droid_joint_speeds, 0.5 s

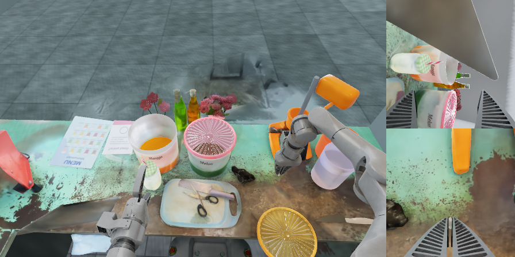R joints -11 -45 -86 -60 130 -68 -45, 558 -304 60, 6 0 -100, -1 -100 0, 6. L joints 152 -18 -13 -164 -99 21 24, 373 250 288, 95 -2 -31, 31 1 95, 119. Camera -30 49 1036, 66 4 -75, 3 -100 -3

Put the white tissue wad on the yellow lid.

[0.06, -0.02, -0.10, -0.16, -0.18, -0.01, 0.11, 0.96, 0.00, 0.00, 0.00, 0.00, 0.00, 0.00, 0.00, 0.01]
